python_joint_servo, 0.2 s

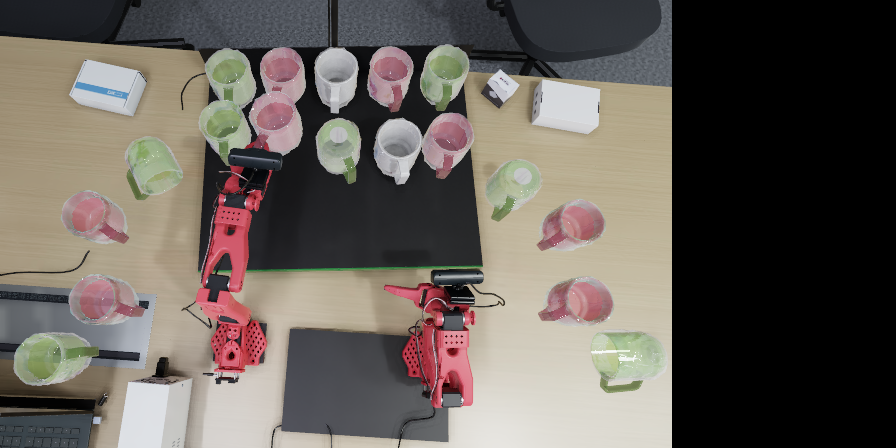R joints -4 -94 78 81 81, 112 -179 51, 42 3 -91, -11 -99 -8, 116. L joints 4 9 -6 27 92, 345 171 156, 87 -6 -50, -7 -100 0, 12. Camera 2 0 919, 25 1 -97, 6 -100 0
right.servo_j([-0.073, -1.638, 1.358, 1.414, 1.410])
right.gripper.move(0.116)
left.servo_j([0.076, 0.160, -0.104, 0.465, 1.604])
left.gripper.move(0.012)

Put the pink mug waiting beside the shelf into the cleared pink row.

left.servo_j([0.088, 0.210, 0.008, 0.300, 1.607])
left.gripper.move(0.000)
